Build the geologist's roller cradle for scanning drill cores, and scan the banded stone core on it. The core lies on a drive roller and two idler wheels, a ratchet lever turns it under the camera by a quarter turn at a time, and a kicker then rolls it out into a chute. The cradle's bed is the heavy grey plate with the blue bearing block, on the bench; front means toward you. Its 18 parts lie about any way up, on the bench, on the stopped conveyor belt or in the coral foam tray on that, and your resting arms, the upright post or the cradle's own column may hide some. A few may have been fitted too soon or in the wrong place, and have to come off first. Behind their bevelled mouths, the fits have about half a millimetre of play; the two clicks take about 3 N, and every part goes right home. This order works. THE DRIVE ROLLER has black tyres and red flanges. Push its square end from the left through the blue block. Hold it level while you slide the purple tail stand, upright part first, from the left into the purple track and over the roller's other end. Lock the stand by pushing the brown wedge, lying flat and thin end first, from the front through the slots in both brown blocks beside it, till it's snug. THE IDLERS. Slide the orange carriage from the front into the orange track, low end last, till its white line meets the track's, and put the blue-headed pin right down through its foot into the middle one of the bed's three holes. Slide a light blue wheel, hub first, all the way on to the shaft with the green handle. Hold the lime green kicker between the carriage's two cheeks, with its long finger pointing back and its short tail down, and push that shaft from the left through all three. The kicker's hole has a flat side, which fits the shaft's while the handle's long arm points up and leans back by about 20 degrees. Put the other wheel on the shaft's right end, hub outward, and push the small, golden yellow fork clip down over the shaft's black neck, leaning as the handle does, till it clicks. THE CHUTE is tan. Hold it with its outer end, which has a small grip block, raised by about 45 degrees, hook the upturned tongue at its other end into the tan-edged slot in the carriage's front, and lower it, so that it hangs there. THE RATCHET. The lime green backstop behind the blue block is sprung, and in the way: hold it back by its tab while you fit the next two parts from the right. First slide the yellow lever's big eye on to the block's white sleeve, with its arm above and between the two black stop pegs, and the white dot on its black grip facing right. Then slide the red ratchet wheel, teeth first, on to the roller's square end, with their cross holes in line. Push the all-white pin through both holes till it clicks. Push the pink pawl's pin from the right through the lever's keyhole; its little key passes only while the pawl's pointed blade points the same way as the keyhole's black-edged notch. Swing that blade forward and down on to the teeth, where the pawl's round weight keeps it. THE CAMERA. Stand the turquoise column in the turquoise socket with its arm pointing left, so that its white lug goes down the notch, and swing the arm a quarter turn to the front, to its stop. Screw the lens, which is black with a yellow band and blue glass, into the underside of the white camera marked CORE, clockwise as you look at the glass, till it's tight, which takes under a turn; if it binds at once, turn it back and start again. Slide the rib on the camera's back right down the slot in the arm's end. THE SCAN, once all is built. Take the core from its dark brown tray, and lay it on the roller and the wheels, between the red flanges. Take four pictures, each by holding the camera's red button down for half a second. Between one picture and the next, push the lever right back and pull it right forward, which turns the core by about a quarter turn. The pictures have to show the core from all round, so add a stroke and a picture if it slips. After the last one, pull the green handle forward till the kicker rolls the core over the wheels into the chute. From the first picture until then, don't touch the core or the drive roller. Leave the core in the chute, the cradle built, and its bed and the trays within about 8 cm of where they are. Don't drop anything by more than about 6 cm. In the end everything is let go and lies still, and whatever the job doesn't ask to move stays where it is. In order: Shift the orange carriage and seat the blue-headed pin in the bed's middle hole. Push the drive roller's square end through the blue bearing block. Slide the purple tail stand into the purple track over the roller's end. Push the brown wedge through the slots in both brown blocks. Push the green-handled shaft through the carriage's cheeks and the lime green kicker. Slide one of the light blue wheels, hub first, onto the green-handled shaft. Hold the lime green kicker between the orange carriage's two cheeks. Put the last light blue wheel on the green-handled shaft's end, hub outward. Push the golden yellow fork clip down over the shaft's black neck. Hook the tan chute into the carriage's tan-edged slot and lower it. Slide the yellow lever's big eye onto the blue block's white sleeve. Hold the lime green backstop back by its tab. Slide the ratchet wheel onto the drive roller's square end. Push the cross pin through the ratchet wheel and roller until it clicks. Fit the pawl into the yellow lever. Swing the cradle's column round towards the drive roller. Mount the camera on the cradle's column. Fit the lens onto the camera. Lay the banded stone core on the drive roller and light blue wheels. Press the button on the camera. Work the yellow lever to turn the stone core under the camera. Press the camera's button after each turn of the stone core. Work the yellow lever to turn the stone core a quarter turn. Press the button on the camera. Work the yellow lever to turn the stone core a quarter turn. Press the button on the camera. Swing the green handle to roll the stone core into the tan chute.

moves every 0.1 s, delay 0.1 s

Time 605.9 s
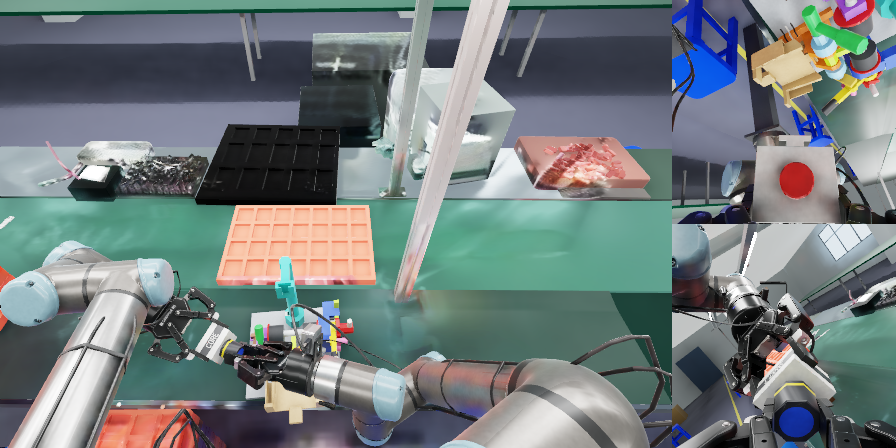C547 R450669325405514529530564571037 L444667328583549472540482590061

hold
hold
hold
hold
hold
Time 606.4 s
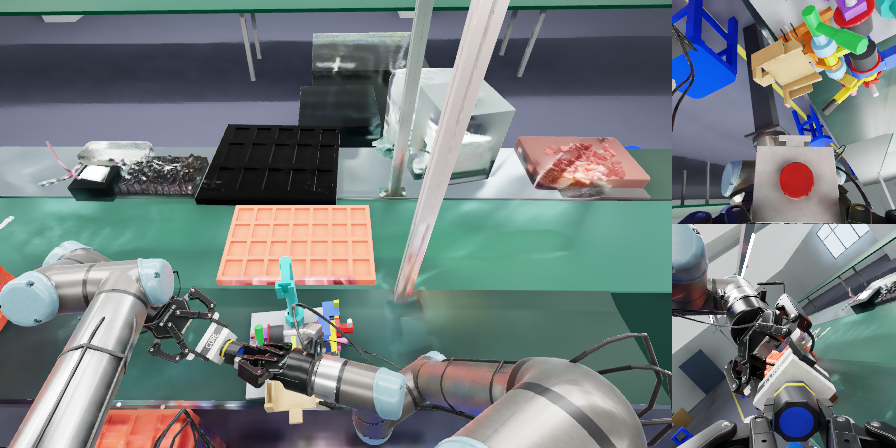C547 R450669325405513528530565570037 L444667328583549472540482590061

R501500501496501502490
R501500501491501504490
R501500501487500506490
R501500501485500507490
R501500501483500508490
R501500501483500508490
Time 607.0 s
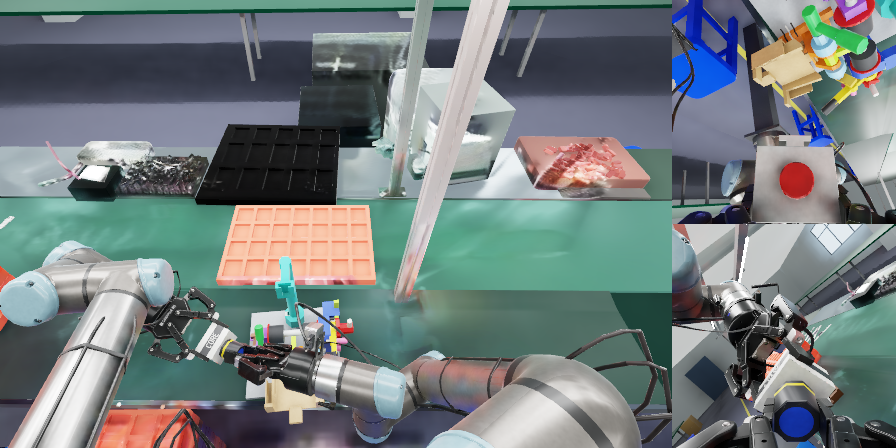C547 R450669325404512527526575561037 L444667328583549472540482590061

R501500501482500509490
R501500501482501509490
R501500501486501507490
R501501502491501504490
R501501502495500502490
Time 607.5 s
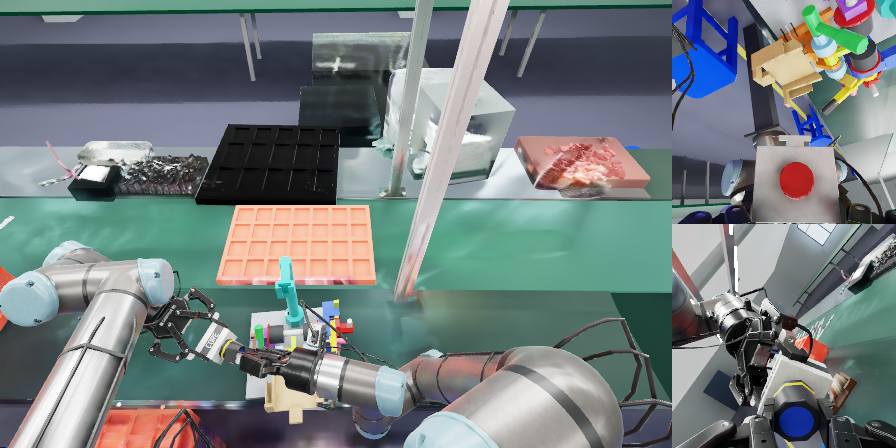C547 R450669325404509525521585549038 L444667328583549472540482590061

R501501502497500501490
R501501502
R501501502
R501500502
R501500502
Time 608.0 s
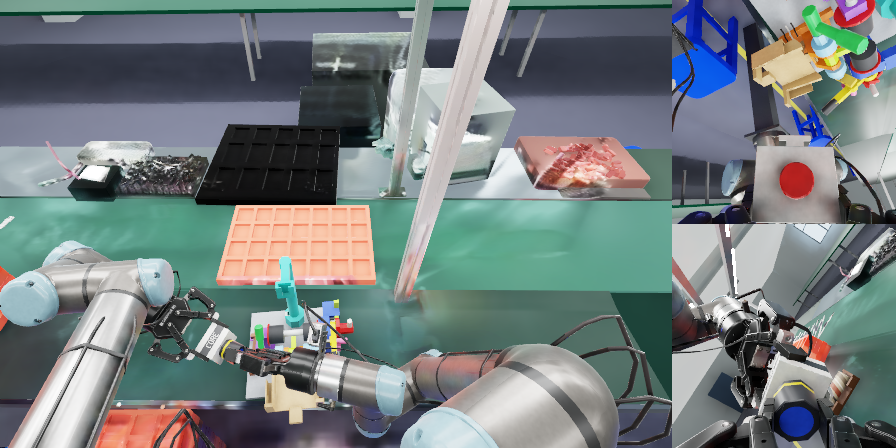C547 R450669325403509525520586547038 L444667328583549472540482590061

R501500502
R501500502
R501500502
R501500502
R501500502
R501500502494501503490
R501500502489501505490
R501500502484501508490
R501500501481500509490
R501500501484500508490
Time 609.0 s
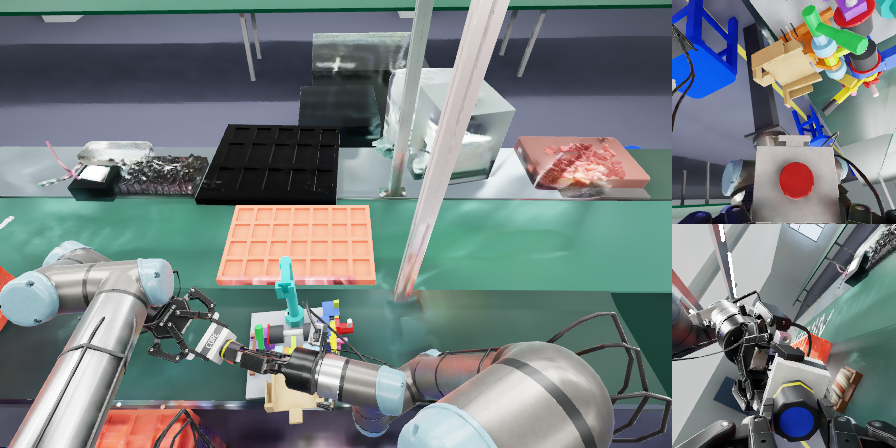C547 R450669325403507524516591539039 L444667328583549472540482590061

R501500501489500505490
R501500502493500503490
R501501502496500502490
R501501502
R501501501
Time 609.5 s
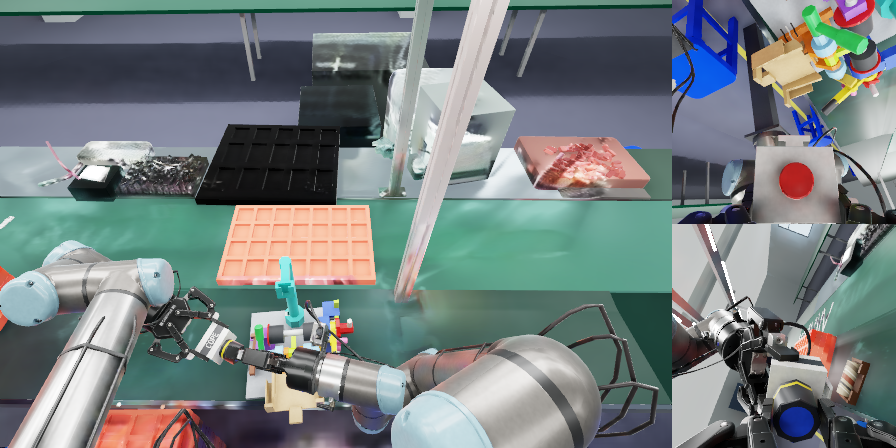C547 R450669325403505523512595530040 L444667328583549472540482590061

R501501501
hold
hold
hold
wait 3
R501500501500501499514
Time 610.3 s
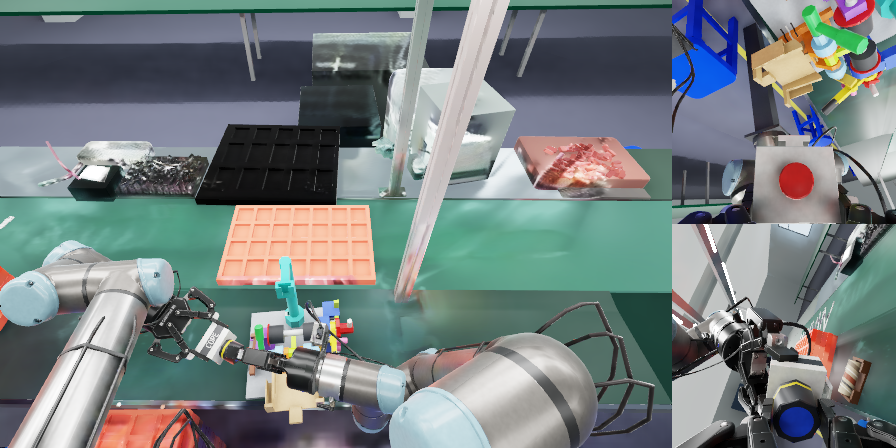C547 R450669325403505523512595529040 L444667328583549472540482590061

R501500501500501499512
R501501501500501499512
R501501501500501500512
R501500500501500500510
hold
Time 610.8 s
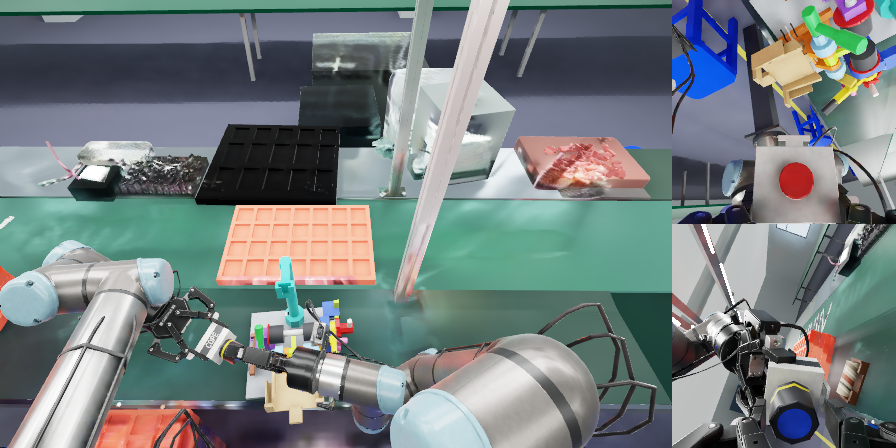C547 R450669326403505524512595529052 L444667328583549472540482590061

hold
hold
hold
hold
R506500499 L502499501502501502490
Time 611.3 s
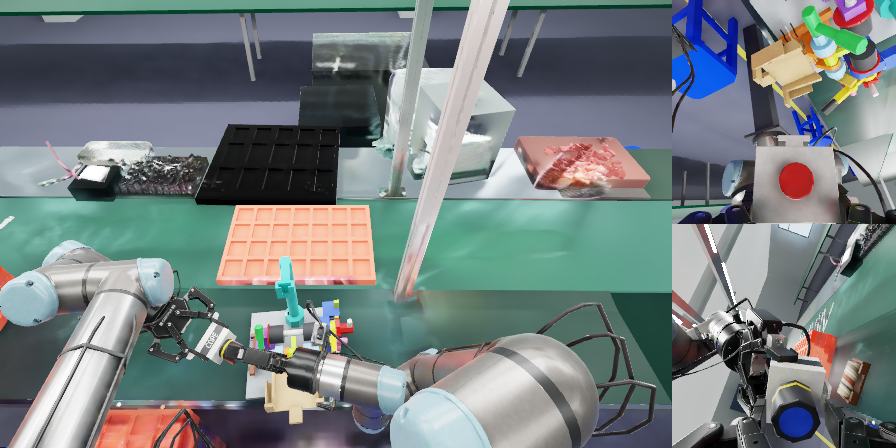C547 R450669325403505524512595530052 L444667328583549473540482590061

R511500497 L504499502506501503490
R516499496 L506498504509502505490
R520498494 L508498504511502506490
R517498495 L506499503509502505490
R518499497498500500500 L506499503509502505490
R519500498496500499500 L506499504509502505490
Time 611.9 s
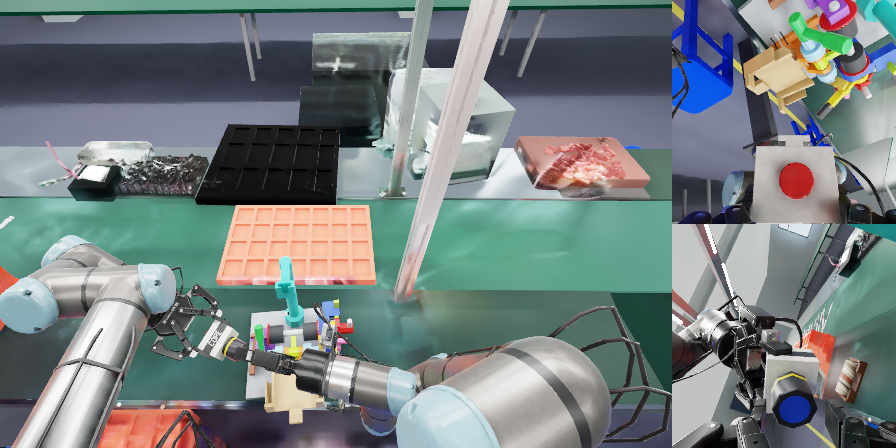C547 R456669324403505523512595530052 L446666330579556476543476587061

R521501500494500499500 L506499504509502505490
R523502500493500499500 L507498504510502505490
R524503501492500499500 L507498504510502506490
R519502501494500499500 L505499503508501504490
R518504503492500499500 L506499503508502505490
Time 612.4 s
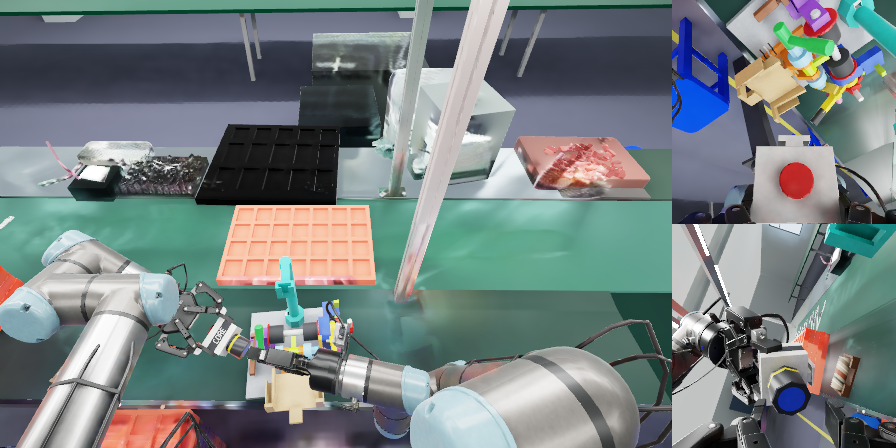C547 R462670325403508523514596523052 L448665331576562480546470583061

R517505505490500498500 L506499504509502505490
R518507507487500498500 L507498504510503506490
R519508509485499498500 L507498505511503507490
R516506508487499498500 L506498504509502506490
R516507508487500498489 L506498504510503506490
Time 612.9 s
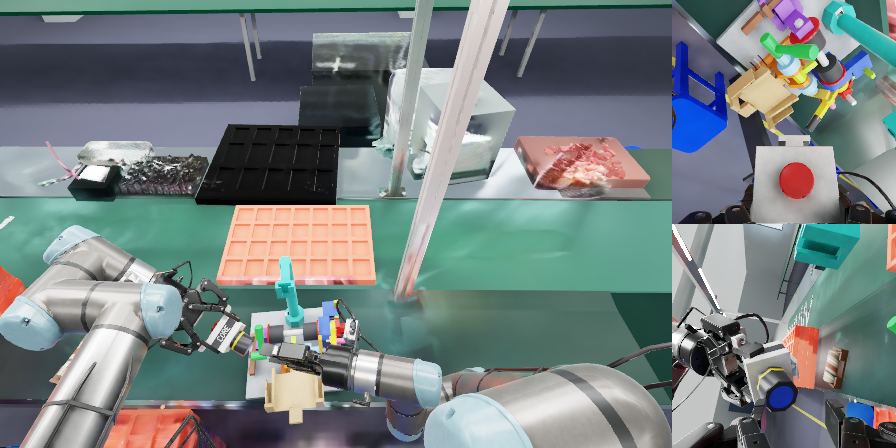C547 R467672327403514521516598511052 L450665332571569485550465579061

R516507509487500498489 L507498504510503506490
R517508509486500497489 L507498505511503507490
R519509510485500497490 L508498505511503507490
R515507508488500498500 L506499504509503506490
R516507508487501498500 L506499504509503506490
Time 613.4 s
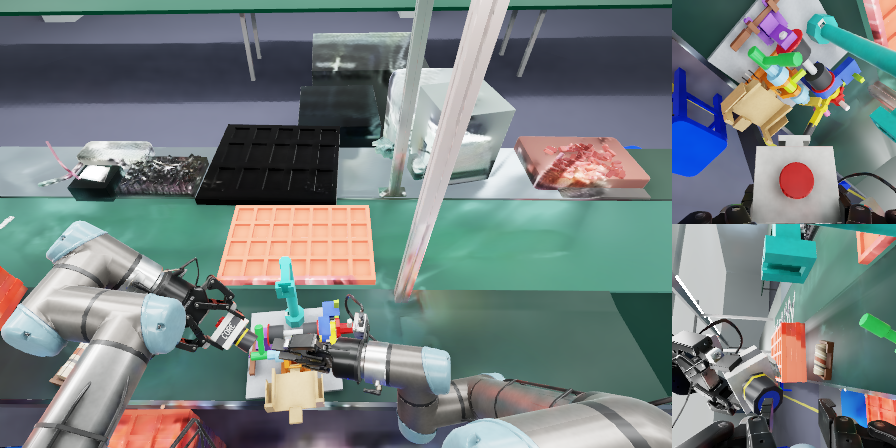C547 R472675330404520519519598497041 L452664334566575490555461573061

R516508508487501498500 L507498505510503506490
R517508509486501497500 L507498505510503507490
R518509510485501497500 L508498505511504507490
R515507508488501498500 L506498504509503506490
R515507508487501498500 L506498504509503506490
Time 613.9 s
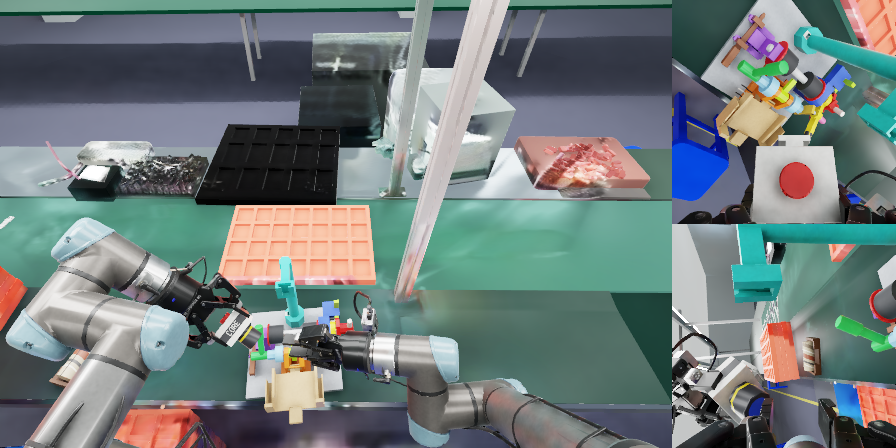C547 R477677333405525517522596484041 L454663335560580496561458567061

R516508508487501497500 L507498505509503507490
R517509509486501497500 L507498505510504507490
R519509510485501496500 L508498506511504508490
R515507508488501497500 L506498505509503506490
R515506508488502497500 L506498505509503507490
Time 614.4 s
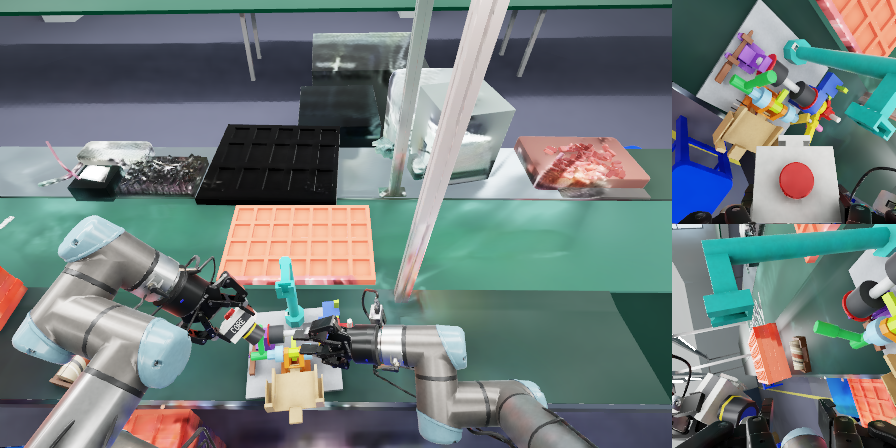C547 R481680336406530514525592471041 L456662336554584501566457561061

R516507508487502497500 L507498505509504507490
R517508509486502497500 L507498505510504508490
R519508510485502496500 L508497505510505508490
R515506508488502497500 L506497504508504507490
R516507508488502497500 L507497505508504507490
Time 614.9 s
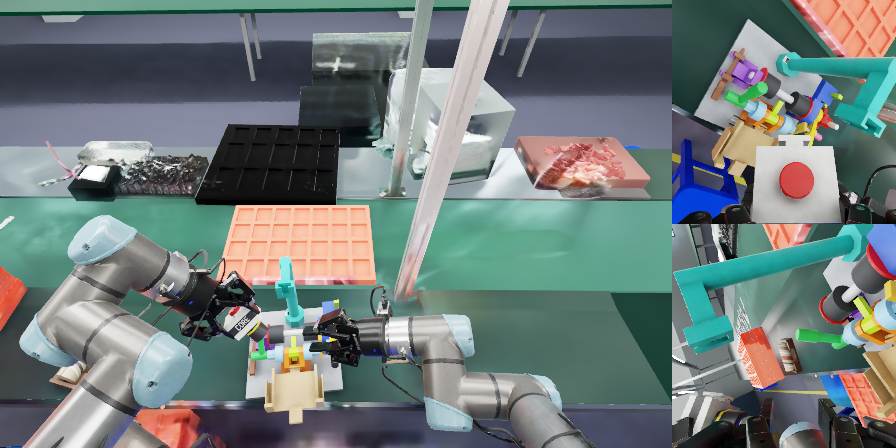C547 R486682339407536511528586458041 L457662338547588507572457555061

R516507508488502497500 L507497505509504507490
R517508509487502496500 L507496506510504508490
R519508510486503496500 L508496506510504508490
R515506508488502496500 L506496505508503507490
R516507508488502496500 L507496505508504507490
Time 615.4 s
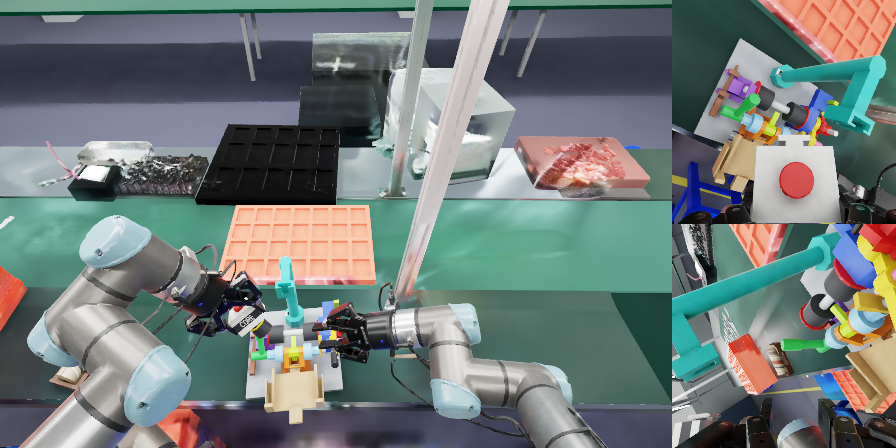C547 R492685342409541508530578446041 L459661339540591514578459547061

R516507508488503496500 L507497505509504507490
R517508509486503496500 L507497505509504508490
R519509510485503495500 L508497505510505509490
R515507508488503496500 L506497504508504507490
R516507509488503496500 L506497504508504508490
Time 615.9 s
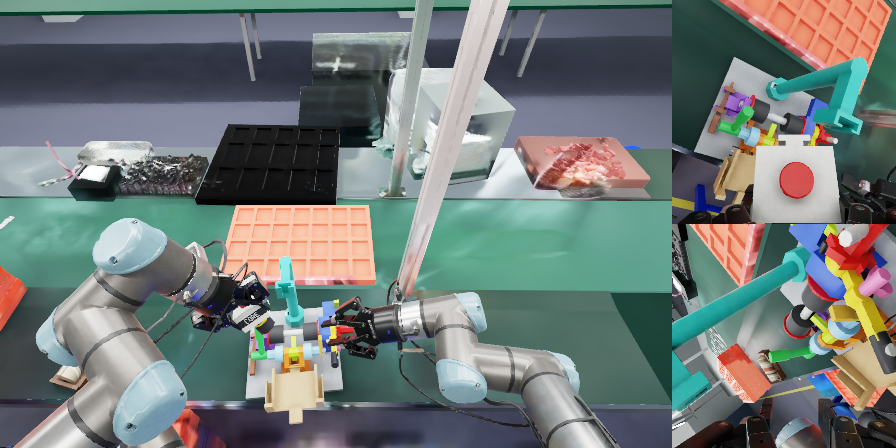C547 R496687344411546505532570436041 L461660341533592519583462541061

R516507509488503496500 L507496505508504508490
R518508510487503496500 L507496505508504509490
R519509510486504495500 L508496506509505509490
R515507508488503496500 L506497505507504508490
R515507508488503496500 L506497505508504508490
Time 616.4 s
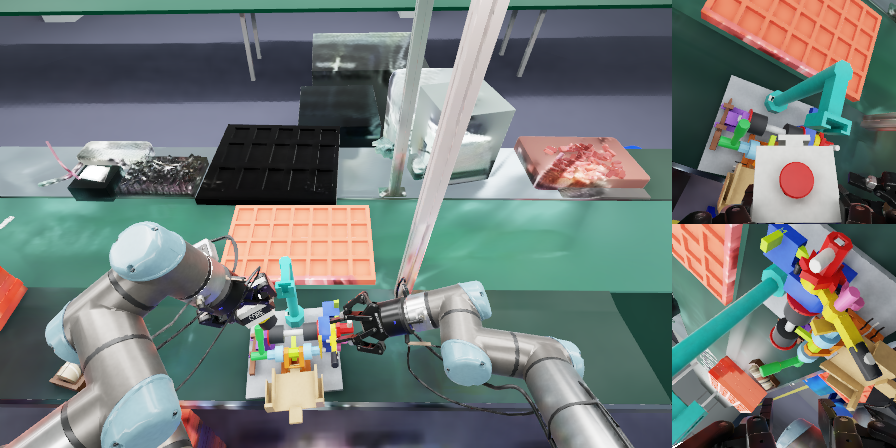C547 R501689347414550502533559426041 L463659342526593525588466534061

R516507509488504495500 L507497505508504508490
R518508510487504495500 L507496505508504509490
R519509511486505495500 L508496505509505510490
R515507508489504496500 L506497504507504508490
R516507508488504495500 L507497504507504508490
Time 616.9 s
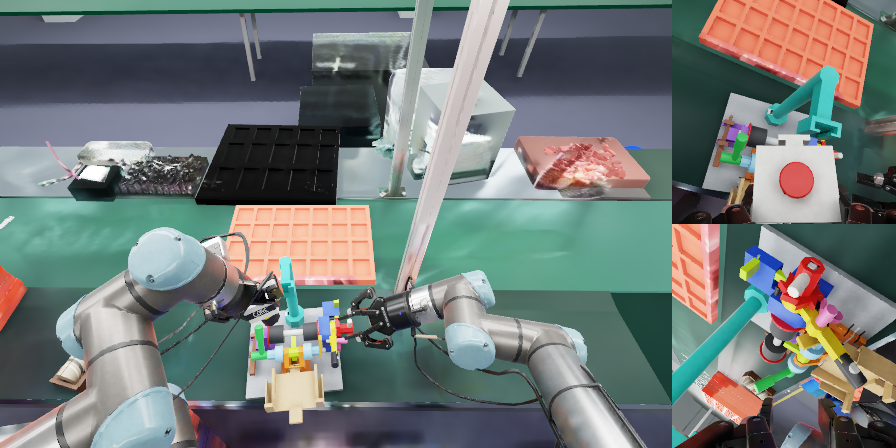C547 R506692350416555499532547418041 L465658344518593532592473527061

R516508509488504495500 L507497505507504509490
R518508510487504495500 L508496505508504510490
R519509510486505494500 L508496506508504510490
R515507508489504495500 L507497505507504508490
R516507508489504495500 L507497505507504509490
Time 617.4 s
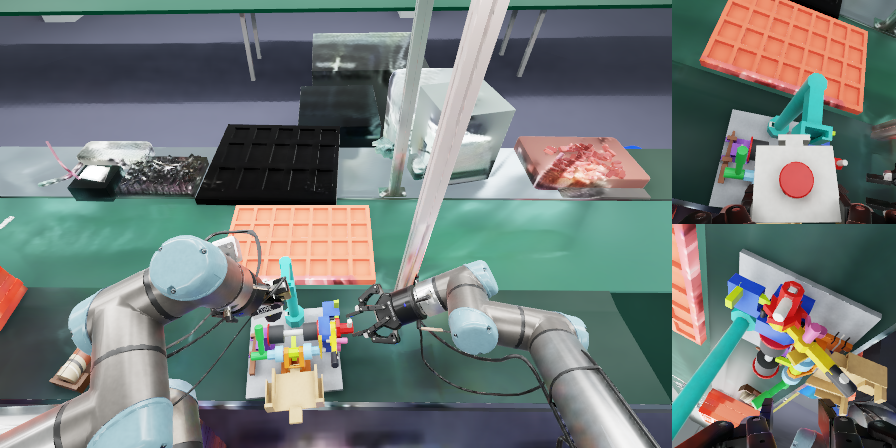C547 R511695353420559495530534411041 L467657345510592538596480522061

R516507509488504495500 L507497505507504509490
R518508510487505494500 L508497505507504510490
R519509510487505494500 L508497506507504511490
R515507508489504495500 L507498505506504509490
R515507508490504495500 L507499505506504508490
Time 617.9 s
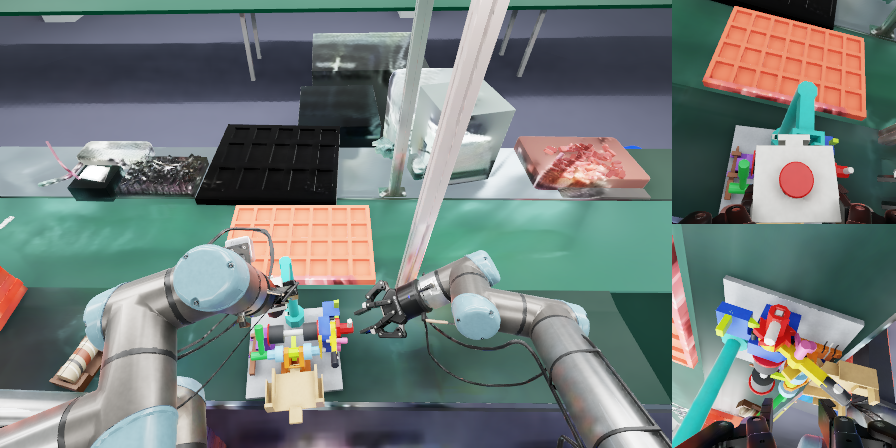C547 R516697356423563491528521406041 L469656347503590544598489516061

R514506508490504495500 L507500505505503508490
R514506508490504495500 L507501505505503508490
R514506507490504495500 L507501505505503508490
R513506507491504496500 L507501505505503507490
R512505506492504496500 L506501505504503506490
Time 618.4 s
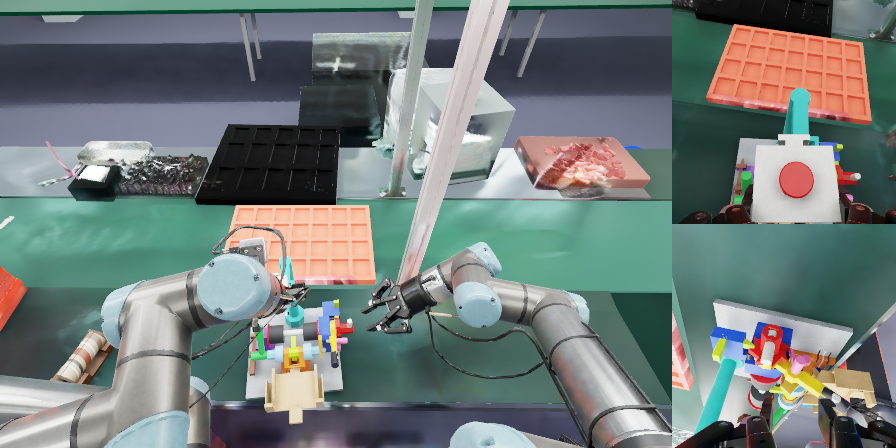C547 R520699358426566488525511404041 L471656348497588548599496513061

R510504505493503497500 L505501505504502505490
R509504505494503497500 L505503504503501504490
R508503505494503497500 L504504504502501503490
R508503505495503497500 L504506504
R507503504495502497500 L503507504
